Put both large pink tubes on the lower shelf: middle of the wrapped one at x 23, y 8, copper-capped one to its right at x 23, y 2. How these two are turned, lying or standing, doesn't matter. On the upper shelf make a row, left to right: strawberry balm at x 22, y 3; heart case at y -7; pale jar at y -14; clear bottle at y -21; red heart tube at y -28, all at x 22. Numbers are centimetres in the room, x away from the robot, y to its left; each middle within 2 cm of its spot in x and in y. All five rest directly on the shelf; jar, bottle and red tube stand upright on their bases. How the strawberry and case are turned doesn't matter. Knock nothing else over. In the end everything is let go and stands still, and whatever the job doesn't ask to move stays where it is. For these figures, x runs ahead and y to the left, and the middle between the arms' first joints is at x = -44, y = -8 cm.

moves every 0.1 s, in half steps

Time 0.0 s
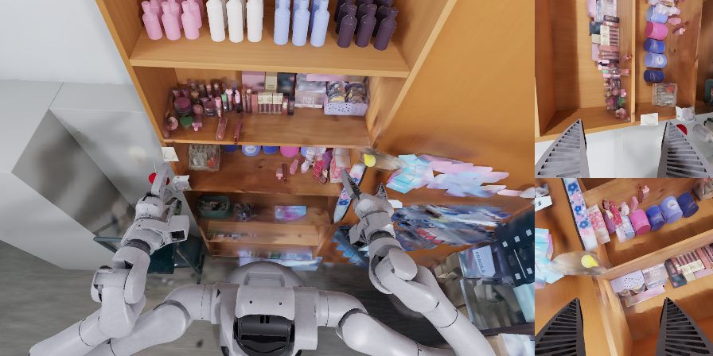C558 R577696372509538592408467522119e628710253 L434691365504539592497592461119e381706239

L504502506502506502460
L507502512506510504460
L511496519512518505460e532556454
L513496525516526509466e539566448
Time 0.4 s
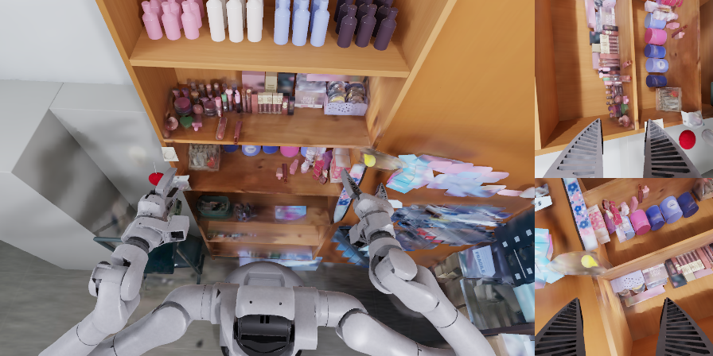C558 R577696372509538592408467522119e628710253 L436693368513536592490593465056e384713236

L515502527518528507474
L513496527522528507495
L515496529522530509500
L518496531520530509500e502532506
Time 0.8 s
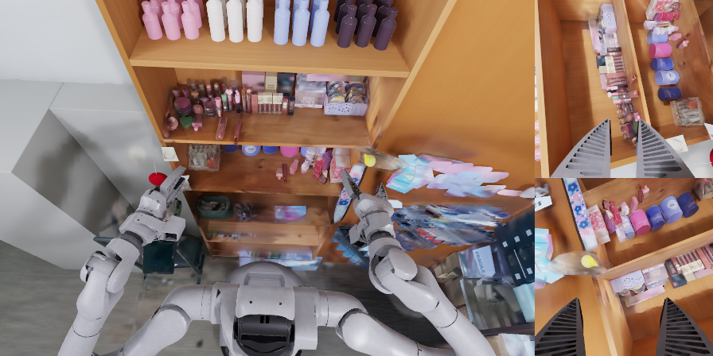C558 R577696372509538592408467522119e628710253 L440695375531525592479596481040e387724233

L520498533520532509500e491518518
L522504535520532509500
L522504535520532509500
L526504537518532509500
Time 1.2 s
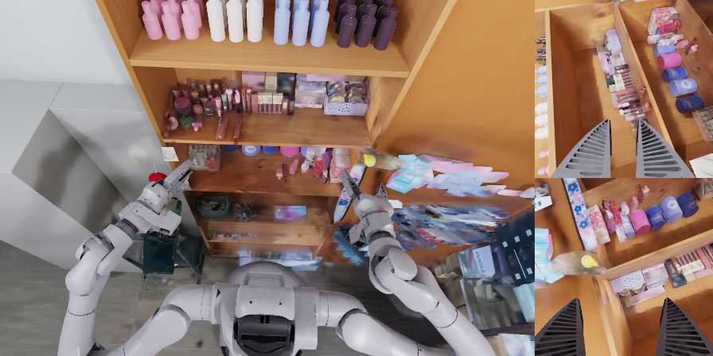C558 R577696372509538592408467522119e628710253 L445697383550515585471596500040e383726240

L528504539519532511500
L530506541519532515500
L530506543519530517500
L532506544519530519500
